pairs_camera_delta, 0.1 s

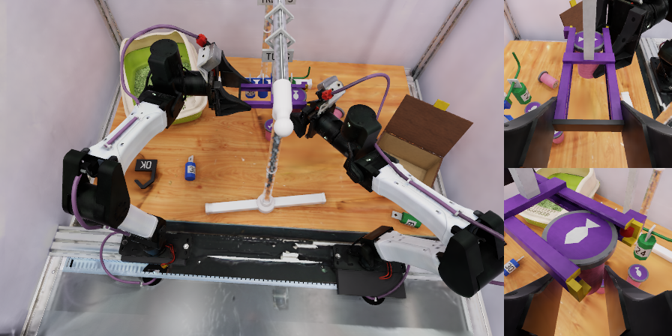R 110 -151 797, -65 -66 38, 76 -58 31, 39. L -13 -179 753, 100 2 0, -2 89 -46, 64. Camera 921, 1 -46 -89

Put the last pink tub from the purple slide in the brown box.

R: position x=+3 y=+2 z=+0 rotation rx=+0.0 ry=-0.3 rz=-0.3 grip=-16 | L: position x=+0 y=+0 z=+0 grip=-16
